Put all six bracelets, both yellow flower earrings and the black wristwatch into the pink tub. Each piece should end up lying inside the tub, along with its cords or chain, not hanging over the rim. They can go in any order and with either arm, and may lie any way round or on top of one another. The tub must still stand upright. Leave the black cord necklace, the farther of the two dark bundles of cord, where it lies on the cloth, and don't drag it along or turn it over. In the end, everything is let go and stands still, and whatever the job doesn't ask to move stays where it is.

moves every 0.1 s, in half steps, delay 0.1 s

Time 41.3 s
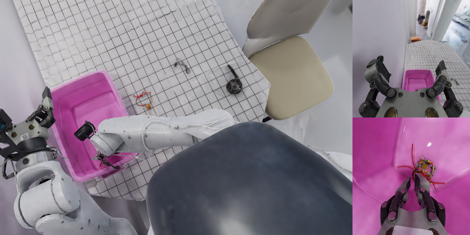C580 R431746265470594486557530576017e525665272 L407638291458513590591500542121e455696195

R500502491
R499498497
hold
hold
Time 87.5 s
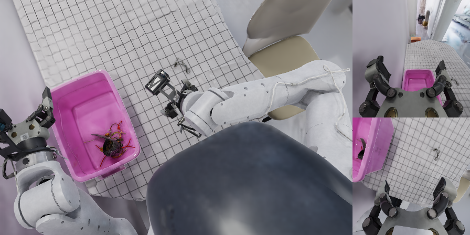C580 R496699306464586535565496576118e592660304 L407638291458513590591500542121e455696195

hold
hold
hold
hold
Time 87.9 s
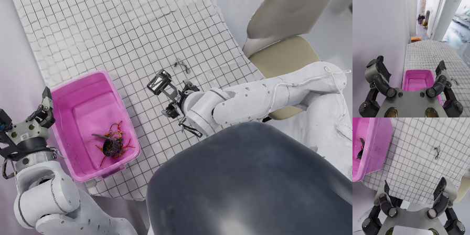C580 R497699306464586535565497576119e593661303 L407638291458513590591500542121e455696195

hold
hold
hold
hold
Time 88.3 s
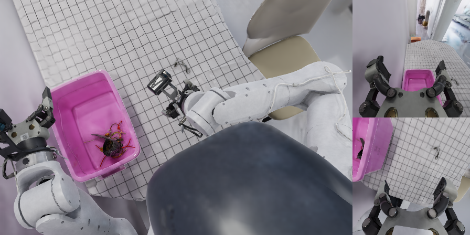C580 R497699306464586535565497576119e593661303 L407638291458513590591500542121e455696195

hold
hold
hold
hold
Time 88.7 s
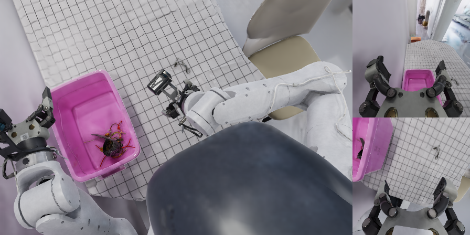C580 R497699306464587535565497576119e593661303 L407638291458513590591500542121e455696195

done
